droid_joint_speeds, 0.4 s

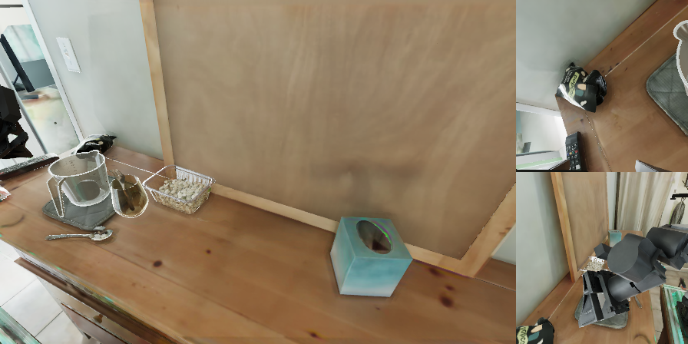R joints 50 103 104 -52 34 76, 348 316 152, 76 4 -65, -39 -77 -50, 73. Camera 71 -577 531, 75 35 -56, 45 -89 4

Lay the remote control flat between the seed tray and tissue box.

[0.25, 0.44, 0.28, 0.08, 0.31, -0.24, 0.01]
